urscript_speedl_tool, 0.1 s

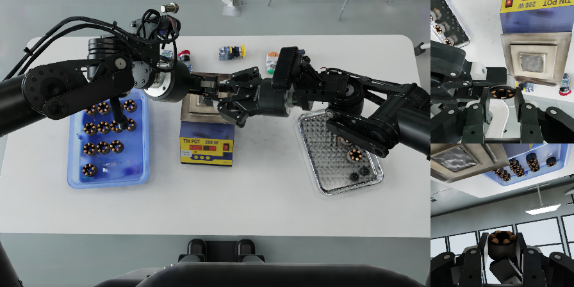R -21 619 288, -89 39 24, -32 -17 -93, 34. L -33 603 295, 45 85 29, -89 39 24, 34. Camera 859, -2 96 28, 100 3 0

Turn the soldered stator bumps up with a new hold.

speedl(in_tool([-0.002, -0.016, 0.001, 0.00, 0.00, 0.00]), a=5) # right
rq_move(192) # right
speedl(in_tool([-0.005, -0.006, -0.127, 0.00, -0.06, 0.03]), a=5) # left
rq_move(105) # left
